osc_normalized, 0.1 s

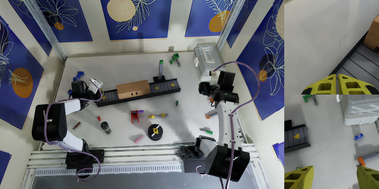R 292 -360 211, 72 -4 -69, -9 -99 -4, 51. L 379 242 85, 68 -44 -58, -59 -80 -8, 0. Camera -196 -23 941, 53 1 -85, -3 -100 -3

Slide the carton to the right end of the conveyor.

[0.000, 0.002, 0.002, -0.005, 0.005, 0.002, -0.08, -0.009, -0.026, 0.003, 0.020, 0.017, -0.082, 1.00]
